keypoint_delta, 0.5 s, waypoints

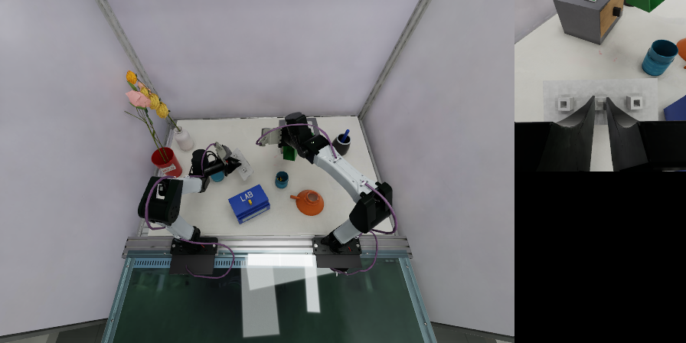R 112 688 588, -30 56 78, -5 80 -59, 3. L -118 836 530, 84 18 51, 52 0 -86, 16. Camera 962, -3 87 50, 100 3 0

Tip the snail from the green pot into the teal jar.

R522499545493548459490533457 L500500500491500514508501487
